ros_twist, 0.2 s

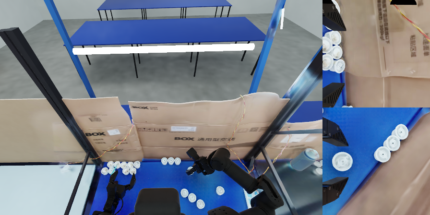R 405 -225 66, 28 23 -93, 64 -77 0, 71. L 374 227 123, 95 -16 -26, -16 -99 -1, 108. Camera -55 -34 1188, 69 1 -72, -1 -100 -3

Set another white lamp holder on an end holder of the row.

right_twist: {linear: {x: 0.007, y: 0.000, z: -0.034}, angular: {x: 0.00, y: 0.00, z: 0.00}}
right_gripper: {position: 0.072}
left_twist: {linear: {x: 0.000, y: 0.000, z: 0.000}, angular: {x: 0.00, y: 0.00, z: 0.00}}
left_gripper: {position: 0.108}
